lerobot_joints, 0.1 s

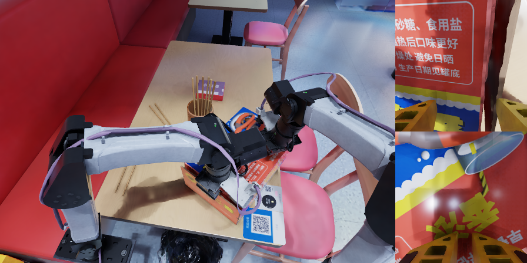R joints 26 98 83 -63 0 -1, 321 -151 151, 18 9 -98, 45 -89 0, 12. L joints -64 103 89 -67 -11 58, 191 -10 155, 24 -6 -97, -83 51 -24, 53. Camera -122 -4 725, 64 11 -76, 16 -99 0
{"right_j1.pos": 26.3, "right_j2.pos": 98.2, "right_j3.pos": 82.8, "right_j4.pos": -62.7, "right_j5.pos": -0.1, "right_j6.pos": -0.6, "right_grip.pos": 13, "left_j1.pos": -63.9, "left_j2.pos": 103.4, "left_j3.pos": 89.2, "left_j4.pos": -66.6, "left_j5.pos": -10.6, "left_j6.pos": 58.3, "left_grip.pos": 56}

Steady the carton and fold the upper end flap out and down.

{"right_j1.pos": 26.6, "right_j2.pos": 99.7, "right_j3.pos": 81.1, "right_j4.pos": -60.6, "right_j5.pos": -0.5, "right_j6.pos": -0.4, "right_grip.pos": 12, "left_j1.pos": -65.3, "left_j2.pos": 100.8, "left_j3.pos": 85.4, "left_j4.pos": -64.4, "left_j5.pos": -7.6, "left_j6.pos": 55.9, "left_grip.pos": 57}
